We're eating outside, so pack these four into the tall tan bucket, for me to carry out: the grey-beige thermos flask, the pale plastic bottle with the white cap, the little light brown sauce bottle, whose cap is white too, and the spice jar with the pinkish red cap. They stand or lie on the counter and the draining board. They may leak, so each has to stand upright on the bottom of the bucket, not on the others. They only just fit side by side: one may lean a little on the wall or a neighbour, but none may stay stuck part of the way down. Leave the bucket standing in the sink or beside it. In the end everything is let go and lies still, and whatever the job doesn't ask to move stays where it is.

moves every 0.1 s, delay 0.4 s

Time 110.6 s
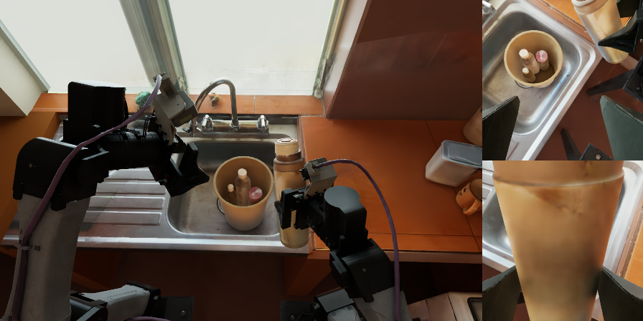C556 R522659329460539583591515538072 L477617328573553543554494416084

R473520506509505500490
R473520506509505499490
R472524507509505498490
R471527508510504496490
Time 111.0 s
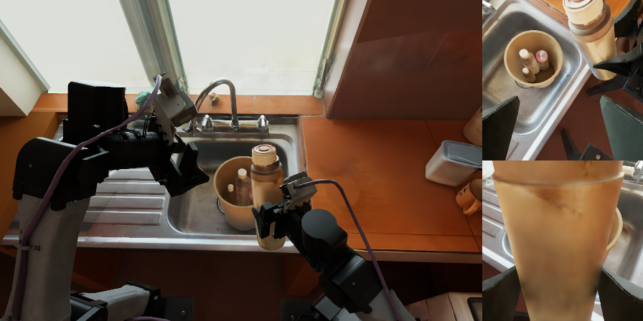C556 R509658326451523584587516547072 L477617328573553543554494416084

R472527507510503494490
R474529506509503493490
R477531506508502492490
R481527505508502492490
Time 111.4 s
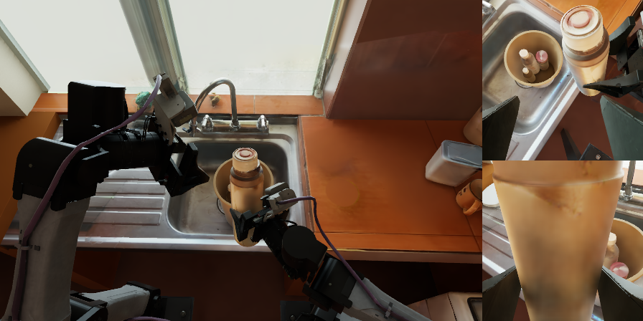C556 R496656325447505584584517552072 L477617328573553543554494416084

R485527505507502492490
R489526504505502492490
R492526503504502491490
R494524503503502492490
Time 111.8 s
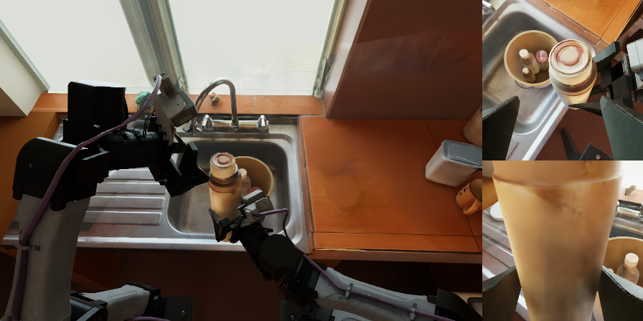C556 R484657326445493583582513555072 L477617328573553543554494416084

R495523502503501493490
R495523502503501493490
R495522502503501494490
R494523501502501493490
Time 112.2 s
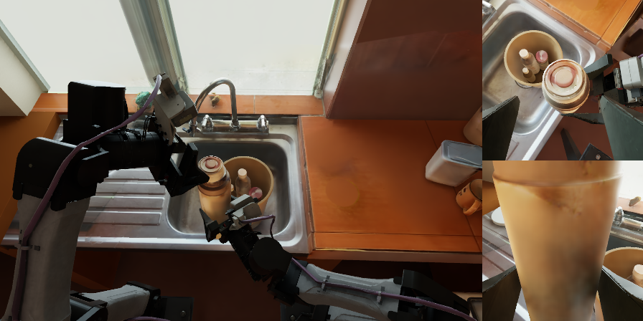C556 R478659327444488582582509557072 L477617328573553543554494416084

R496523501502501493490
R499521502501501493490
R502519502500502494490
R503518502500502494490
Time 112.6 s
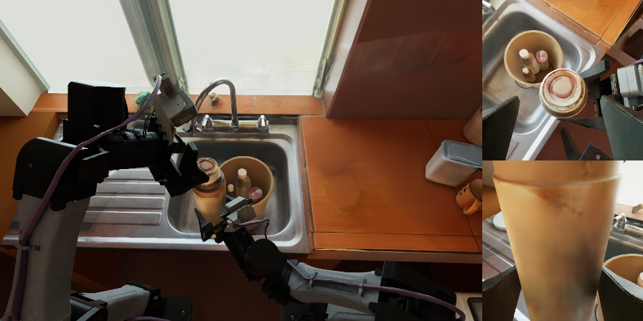C556 R476659327444484581581507558072 L477617328573553543554494416084

R503518502500502494490
R503518502500501494490
R503517501500501495490
R503512501500501497490
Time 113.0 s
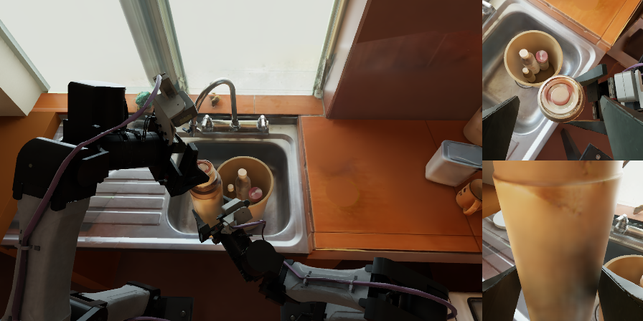C556 R474660327443484581581506558072 L477617328573553543554494416084

R502505502
R501501501
hold
hold
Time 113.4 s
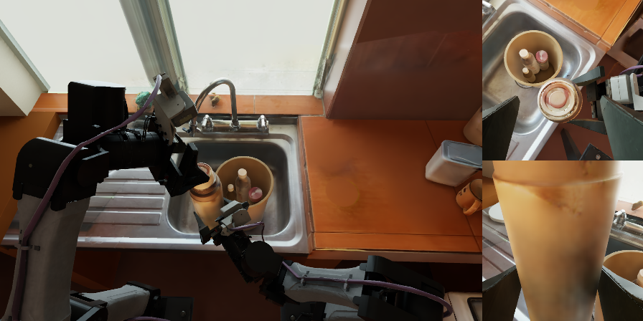C556 R475664327443486581582503558072 L477617328573553543554494416084

hold
hold
L498511500
L497520501500500499500
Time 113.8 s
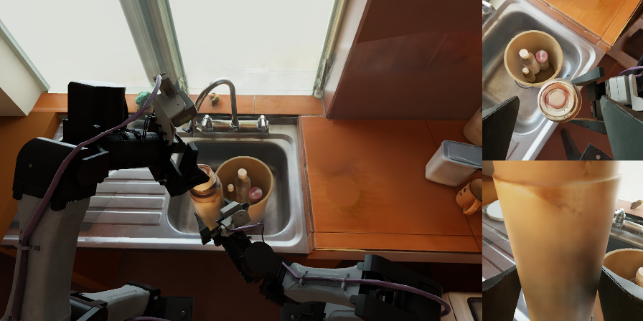C556 R475664327443486581582502557072 L477617328573553543554494416084

L497521500
L500519498
L503517499
L503513498
L504513498
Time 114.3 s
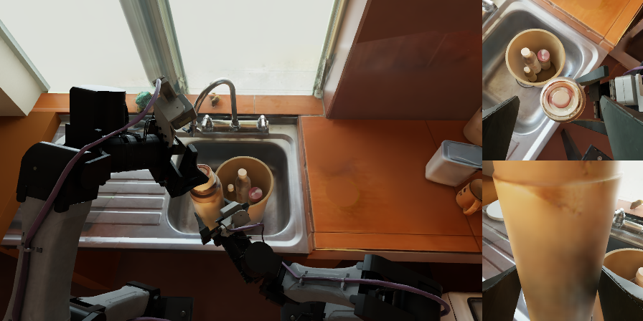C556 R475664327443486581582502557072 L475620329573553544555493417084

L505512498
L506513497
L504510497
L505511498
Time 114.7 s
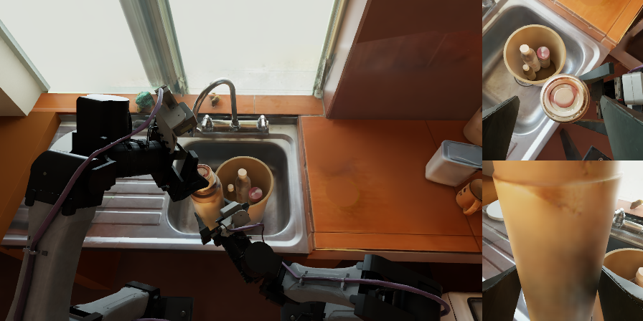C556 R475664327443486581582502557072 L475624329573553544555493417084

L505511498
L506513498
L505513498
L504510497
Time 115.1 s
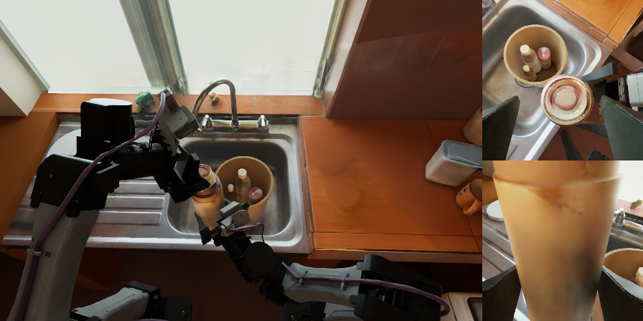C556 R475664327443486581582502557072 L476627330573552544555494417084

L502508497
L502506497
L502506497
L502506498
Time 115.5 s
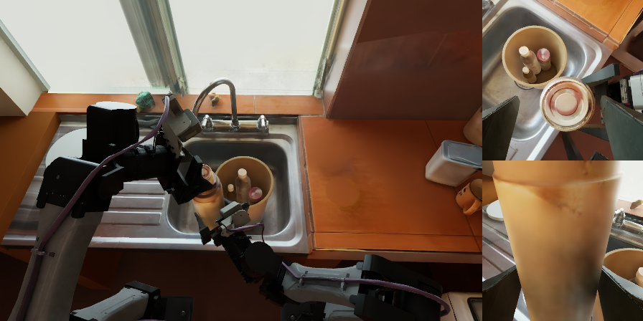C556 R475664327443486581582502557072 L477629330574552544554494416084

L502506498
L502504498
L501502499
hold
hold
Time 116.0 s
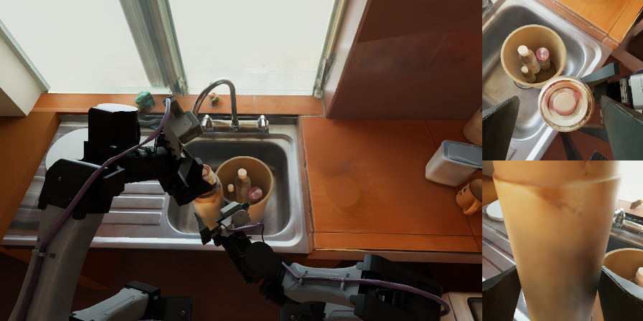C556 R475664327443486581582502557072 L477630330574552543554494416084

hold
L500500500500500500460
L500500500500500500460
L500500500500500500460
